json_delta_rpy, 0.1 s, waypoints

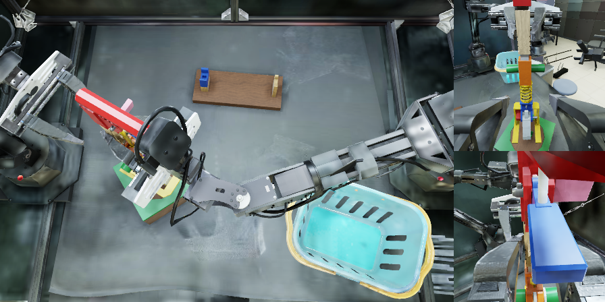R -47 175 369, 50 86 -3, 87 -50 1, 19. L -16 241 302, -48 -84 -26, -86 51 -2, 52. Camera -248 -5 862, 32 2 -95, 2 -100 -2

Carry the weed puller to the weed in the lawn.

{"right": {"position": {"x": 1.8, "y": -2.2, "z": -5.6}, "rotation": {"roll": 1.0, "pitch": 0.0, "yaw": 0.0}, "grip": 0.00}, "left": {"position": {"x": 5.2, "y": -3.7, "z": -1.2}, "rotation": {"roll": 0.3, "pitch": 2.4, "yaw": 0.4}, "grip": 0.85}}
